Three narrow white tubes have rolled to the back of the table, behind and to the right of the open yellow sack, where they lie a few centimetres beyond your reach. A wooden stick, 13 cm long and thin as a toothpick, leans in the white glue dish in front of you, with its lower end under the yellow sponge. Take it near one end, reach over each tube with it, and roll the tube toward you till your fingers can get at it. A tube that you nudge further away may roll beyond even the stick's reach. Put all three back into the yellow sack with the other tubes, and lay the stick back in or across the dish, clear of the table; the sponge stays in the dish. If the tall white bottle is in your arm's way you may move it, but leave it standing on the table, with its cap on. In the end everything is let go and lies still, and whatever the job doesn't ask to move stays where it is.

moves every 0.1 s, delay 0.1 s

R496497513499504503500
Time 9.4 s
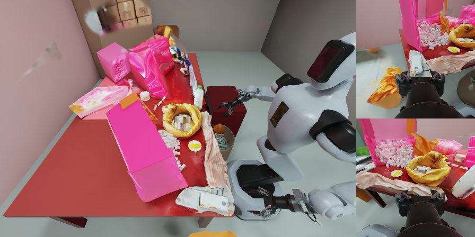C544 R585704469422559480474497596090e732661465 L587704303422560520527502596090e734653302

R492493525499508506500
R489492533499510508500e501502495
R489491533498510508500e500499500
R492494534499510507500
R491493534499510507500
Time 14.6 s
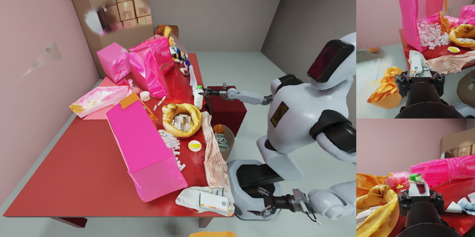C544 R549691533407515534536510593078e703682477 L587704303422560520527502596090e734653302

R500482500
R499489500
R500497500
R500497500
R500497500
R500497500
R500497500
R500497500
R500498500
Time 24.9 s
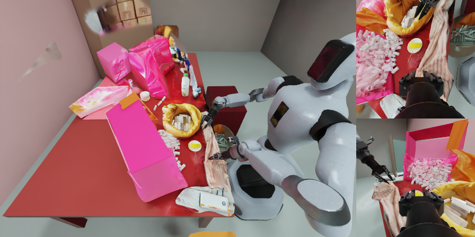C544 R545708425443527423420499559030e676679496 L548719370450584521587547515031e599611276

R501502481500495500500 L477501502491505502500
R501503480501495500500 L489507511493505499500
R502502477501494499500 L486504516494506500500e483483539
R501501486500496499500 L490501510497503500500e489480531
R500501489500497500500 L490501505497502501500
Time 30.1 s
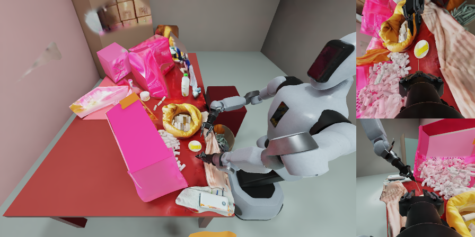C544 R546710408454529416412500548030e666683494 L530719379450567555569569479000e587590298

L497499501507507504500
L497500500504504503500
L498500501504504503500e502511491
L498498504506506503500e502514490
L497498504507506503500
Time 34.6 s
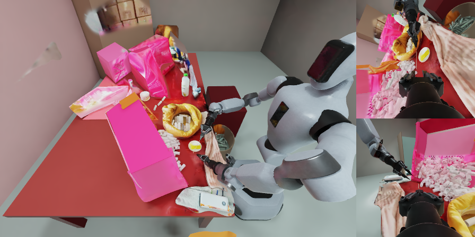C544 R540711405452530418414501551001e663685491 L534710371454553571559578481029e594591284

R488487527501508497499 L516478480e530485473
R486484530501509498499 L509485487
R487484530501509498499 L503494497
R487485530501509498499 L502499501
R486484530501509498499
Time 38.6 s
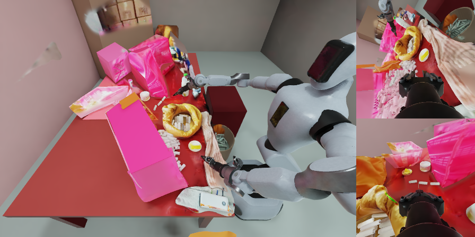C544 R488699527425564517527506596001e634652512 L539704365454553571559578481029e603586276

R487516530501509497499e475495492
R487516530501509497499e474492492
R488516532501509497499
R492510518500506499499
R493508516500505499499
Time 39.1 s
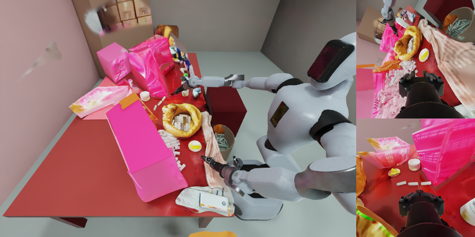C544 R482708541432567529541503591001e623651507 L539704365454553571559578481029e603586276

R492508518501505498499e481492492
R491509517500505498499e480490492
R495504512500503499499
R496504509500503500499
R495504508500503500499
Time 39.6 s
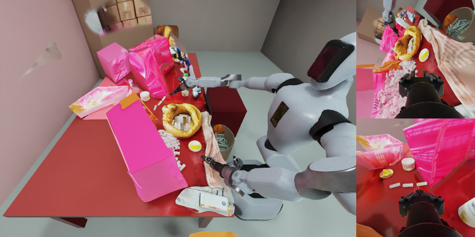C544 R479712549436569535549501587001e615649503 L539704365454553571559578481029e603586276

R495504507
R496502507501502500499
R497501507
R496502504500501499499e491491497
R496501505500502499499e490489497
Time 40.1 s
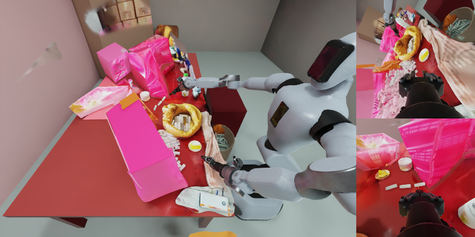C544 R477715551438569537551501586001e611648500 L539704365454553571559578481029e603586276

R497500507
R497501503
R498499502
R498498500
R498498499
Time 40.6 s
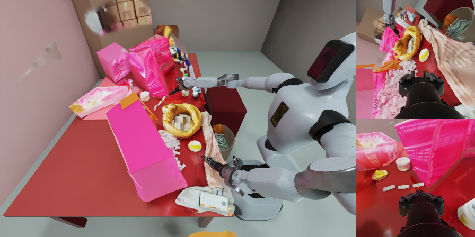C544 R477715554439570538553500585001e608646499 L539704365454553571559578481029e603586276

R498498499
R498498499
hold
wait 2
R496506500
R493512500499500499499
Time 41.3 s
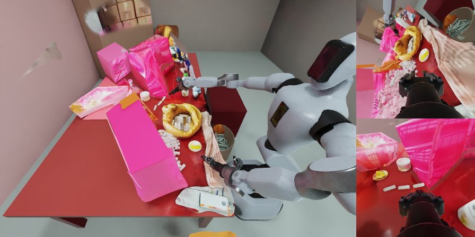C544 R476715553438569538552500585001e606646497 L539704365454553571559578481029e603586276

R493514501
R495511504499501498499
R502506505
R507502503
R510500500499500499499
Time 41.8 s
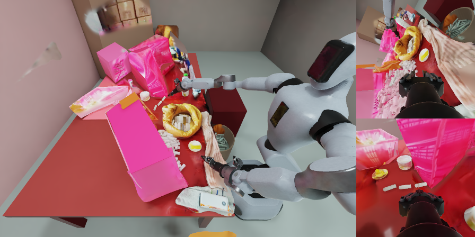C544 R473719553440571537552500585001e600645492 L539704365454553571559578481029e603586276

R509501493499499498499
R511500491
R515501491
R521502492499500499499
R522501489e528499523
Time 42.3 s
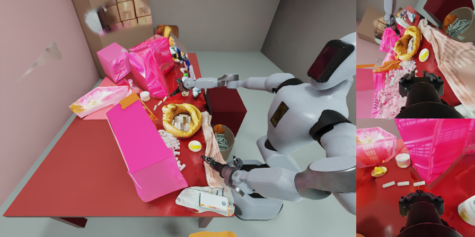C544 R481719552441572537553499585001e611647501 L539704365454553571559578481029e603586276

R522500488e527495522
R523501490500498498499
R523502489
R523501489
R523501490
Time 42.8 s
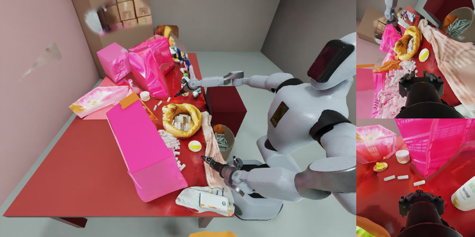C544 R491719548442573536552500585001e623646510 L539704365454553571559578481029e603586276

R523500489499500499499
R524500490
R523500490
R521501492e517487511
R518501493500499499499e513486509
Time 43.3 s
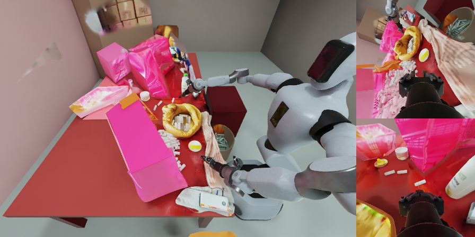C544 R503719544443574535553501585001e634643515 L539704365454553571559578481029e603586276

R504488497
R490476497
R475481494499498501499
R468493493
R467502493500498500499
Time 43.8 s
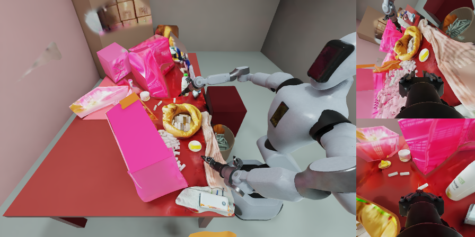C544 R497713541442574534551500586001e630641515 L539704365454553571559578481029e603586276

R466501494501498501499
R467501496
R468501495500499500499
R481500497e480494490
R485501500500499500499e483492492
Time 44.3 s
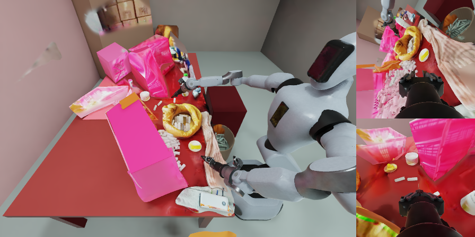C544 R481713537440573532547501588001e616644506 L539704365454553571559578481029e603586276

R483501501
R480501497
R488500498500500500499
R492501501
R492501501501499500499
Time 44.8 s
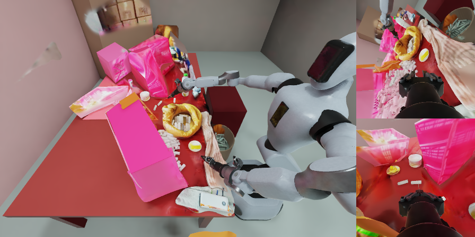C544 R474713537439573532546500589001e608642501 L539704365454553571559578481029e603586276

R491501498e490493494
R493500499e491492495
R495499501
R494500499
R494501499
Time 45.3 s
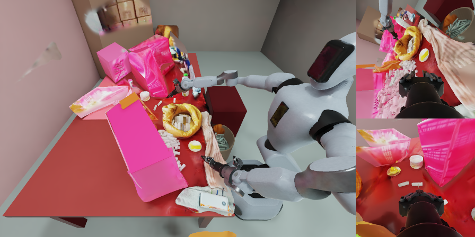C544 R470713535439572531545500589001e604640498 L539704365454553571559578481029e603586276

R494500500
R497500501
R499500501
hold
hold
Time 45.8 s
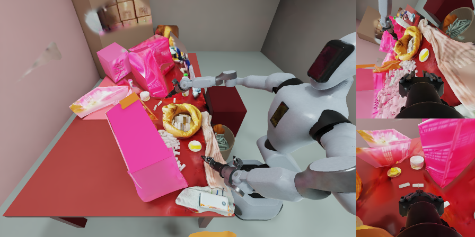C544 R469713535439572532546500589001e602639496 L539704365454553571559578481029e603586276

hold
R499503502500494500499
R496505505500488499499
R498509510500490498499
R499510511500494499499
R499512507
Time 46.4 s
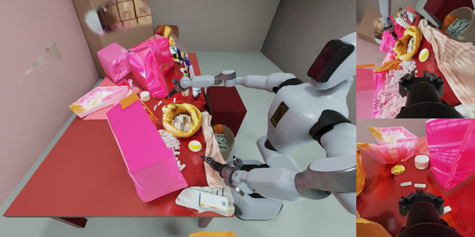C544 R466716535435573521531500595001e599639494 L539704365454553571559578481029e603586276

R500512507
R502507503
R506503501
R509501498500500499499
R509500492499500498499
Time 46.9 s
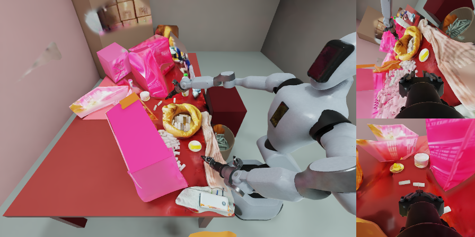C544 R468719538436573522532499595001e600639494 L539704365454553571559578481029e603586276

R512500487
R516501487
R523502488499499499499e527494527
R524501485e527492525
R525501487500498498499
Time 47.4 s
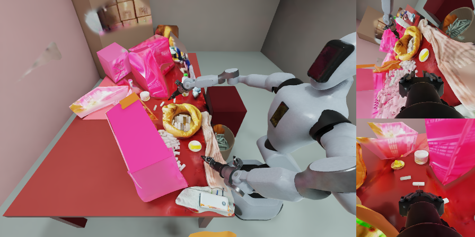C544 R477718534437575522533500595001e611638504 L539704365454553571559578481029e603586276

R525501485
R526502486
R526501487
R527501487499499499499
R527501488
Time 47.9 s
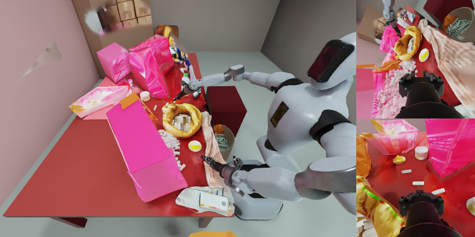C544 R490718529438576521531500595001e623635513 L539704365454553571559578481029e603586276

R524500491
R521501493500500499499
R505489495e503490504
R490478496e494490500
R474481496500500502499
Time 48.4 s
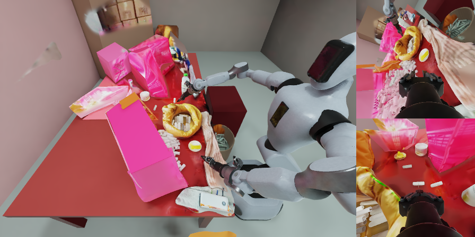C544 R495714526439577520531499595001e627633516 L539704365454553571559578481029e603586276

R468495495500500503499
R466503493501500503499
R466502496501500503499
R466502495501500503499
R467502497501501503499
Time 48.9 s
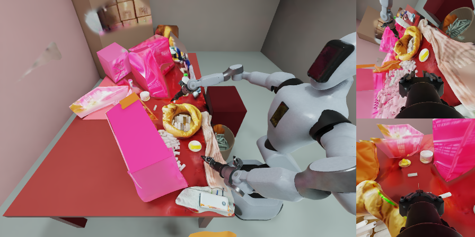C544 R479714522435573520530500595001e616635509 L539704365454553571559578481029e603586276

R480501499
R483501500
R481500501501501501499
R479501496
R488501500500500501499
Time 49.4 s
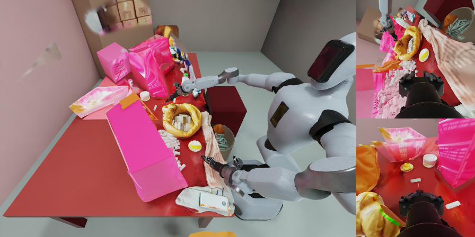C544 R469714520434572521530500595001e607637502 L539704365454553571559578481029e603586276

R491500503501501501499
R491500502e491496492
R489500497500500501499e490495491
R492500500
R495501502
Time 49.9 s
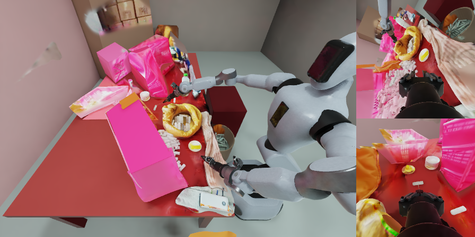C544 R463715519433571522530500595001e601636496 L539704365454553571559578481029e603586276

R494500500500500501499
R493500499
R494500500
R496500500
R498499501
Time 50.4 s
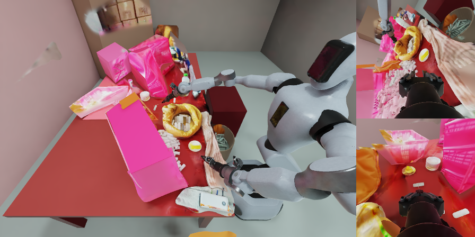C544 R460715518432570521530500595001e598637493 L539704365454553571559578481029e603586276

hold
hold
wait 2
R497507501500497500499
R494513503500495499499
R495515508500496498499
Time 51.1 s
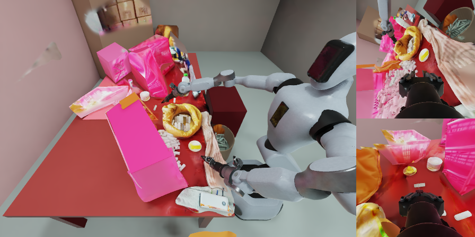C544 R458717518431570518525501597001e596637490 L539704365454553571559578481029e603586276

R497514510500497498499
R502507510
R507503508
R511501503
R511502496499499499499
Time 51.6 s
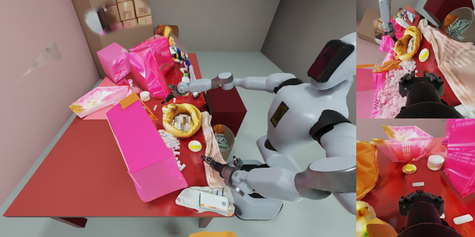C544 R460720521432571517524499597001e594638488 L539704365454553571559578481029e603586276

R514501495499497499499
R519502498500495499499
R523502501500494499499
R521503499500494499499
R517503498499494499499
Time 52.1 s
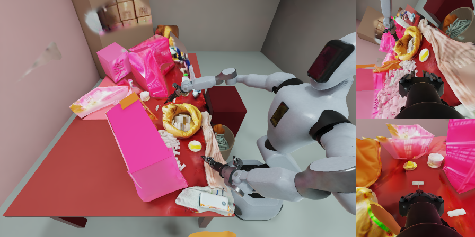C544 R468719522432572512516499599001e603636499 L539704365454553571559578481029e603586276

R510503497499496499499
R509502500500498499499
R509502499500498499499
R510502501500497499499
R509502501
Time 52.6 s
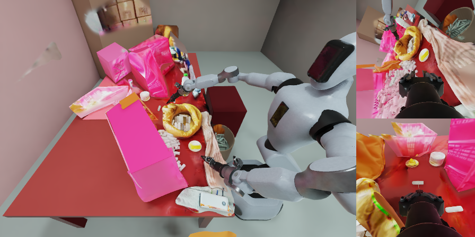C544 R473719521432573507511500599001e608634503 L539704365454553571559578481029e603586276

R508502501500498500499e505492506
R507501500e504492505
R508501501501498499499
R506501500
R504501500
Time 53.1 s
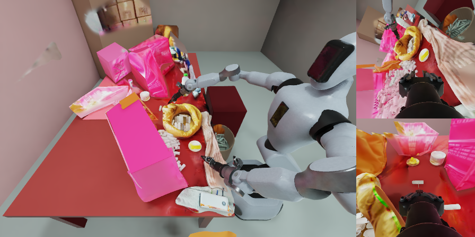C544 R476719522432573506508500600001e610632506 L539704365454553571559578481029e603586276

R502501500
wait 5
R500502500
R500503501
R509502502500497499499
R518501504500494498499
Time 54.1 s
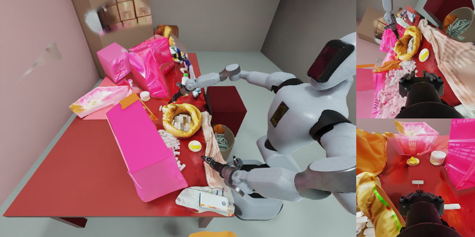C544 R477720521432573504506500600001e612631507 L539704365454553571559578481029e603586276

R524499507500491498499
R525498504500490498499
R522498503500492499499
R518498501500493499499
R512485497499496499499
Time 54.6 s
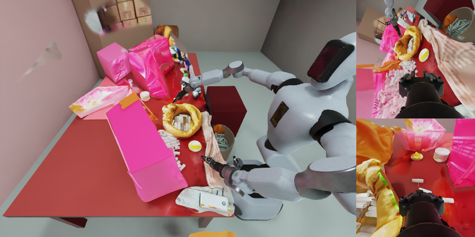C544 R489720524435576495491499600001e620627513 L539704365454553571559578481029e603586276

R506470496
R508471493500499502499
R512481490500499503499
R515491490
R507492491
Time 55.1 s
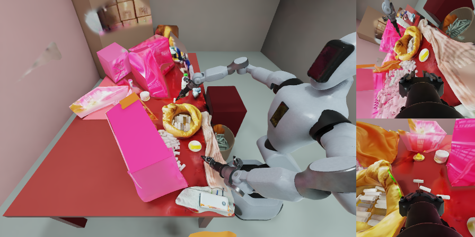C544 R496711522435576494490499600001e628623518 L539704365454553571559578481029e603586276

R505492492
R506493495
R506493496
R504494496
R503494496
